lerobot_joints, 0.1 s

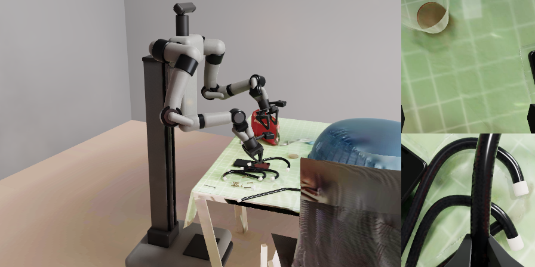R joints 8 34 -26 -124 11 66 -7, 434 -92 82, 36 27 -89, 60 -80 0, 10. L joints 15 25 -1 -138 39 89 19, 434 179 168, 40 -10 -91, -24 -97 0, 89. Torso joints 702. Base. Camera 744 -1721 813, -32 88 -34, 94 34 0
{"right_j1.pos": 8.0, "right_j2.pos": 33.6, "right_j3.pos": -26.5, "right_j4.pos": -123.6, "right_j5.pos": 11.1, "right_j6.pos": 66.2, "right_j7.pos": -7.4, "right_grip.pos": 11, "left_j1.pos": 15.0, "left_j2.pos": 24.6, "left_j3.pos": -1.1, "left_j4.pos": -138.1, "left_j5.pos": 38.7, "left_j6.pos": 89.3, "left_j7.pos": 19.1, "left_grip.pos": 99, "t1.pos": 701.9, "forward.pos": 0.0, "left.pos": 0.0, "turn_left.pos": 0.0}

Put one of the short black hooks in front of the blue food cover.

{"right_j1.pos": 6.8, "right_j2.pos": 25.0, "right_j3.pos": -26.7, "right_j4.pos": -118.5, "right_j5.pos": 10.0, "right_j6.pos": 69.2, "right_j7.pos": -3.5, "right_grip.pos": 0, "left_j1.pos": 15.0, "left_j2.pos": 24.6, "left_j3.pos": -1.1, "left_j4.pos": -138.1, "left_j5.pos": 38.7, "left_j6.pos": 89.3, "left_j7.pos": 19.1, "left_grip.pos": 99, "t1.pos": 701.9, "forward.pos": -0.1, "left.pos": 0.0, "turn_left.pos": 0.0}
